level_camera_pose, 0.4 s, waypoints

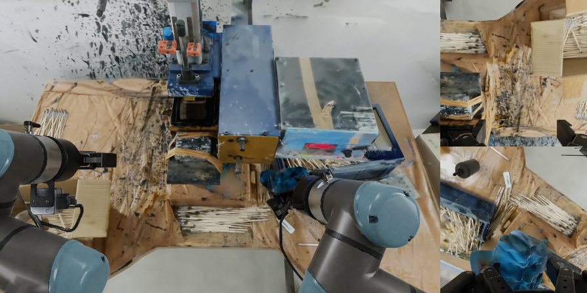R 136 626 264, -22 85 47, -84 8 -54, 61. L -284 570 308, 2 89 46, -100 1 1, 88. Camera 975, -1 86 51, 100 1 0
R534657316478585547416508446061 L429643327502589546400501501088

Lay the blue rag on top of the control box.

R537614311493575566420535452021
